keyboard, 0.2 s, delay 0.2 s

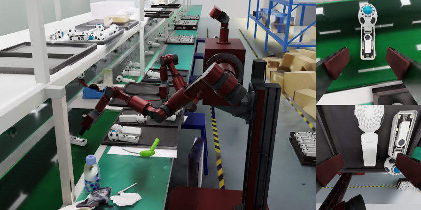R 47 751 2061, 5 100 -1, 14 0 99, 92. L -402 776 1720, -55 82 15, 27 0 96, 67. Camera 861, 0 34 94, 100 0 0

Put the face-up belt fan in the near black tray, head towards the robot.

R> x1 L> a1 f11 s1
